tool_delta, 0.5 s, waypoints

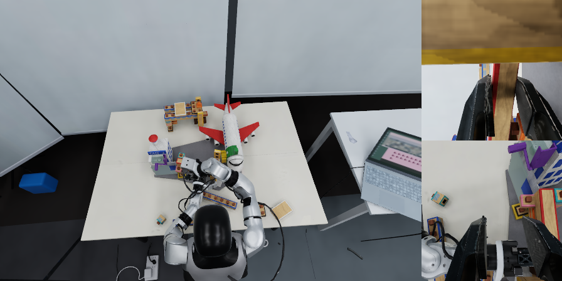R -132 930 395, -70 71 12, 18 1 98, 36. L -67 1058 483, 18 3 98, -2 100 -3, 22. Camera 1153, -2 85 52, 100 2 0

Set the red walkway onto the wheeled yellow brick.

R500500500500500500501 L500496501501500500520
